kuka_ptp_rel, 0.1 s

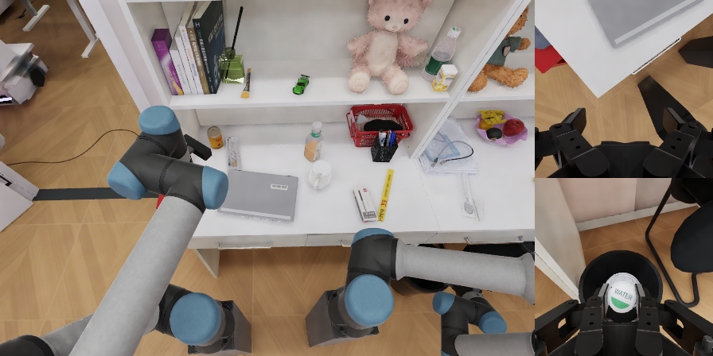R joints -294 -24 122 -186 -45 -92, 108 -745 -220, 65 -27 -71, -38 -92 0, 29. L joints -203 -117 117 -88 -89 18, 321 237 301, -3 3 -100, -66 -75 0, 85. Camera -105 31 993, 55 -3 -84, -9 -100 -2

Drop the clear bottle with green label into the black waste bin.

R: PTP_REL {A1 1.87, A2 2.84, A3 -2.63, A4 -2.06, A5 -0.11, A6 2.71}
R: GRIP(0.2)
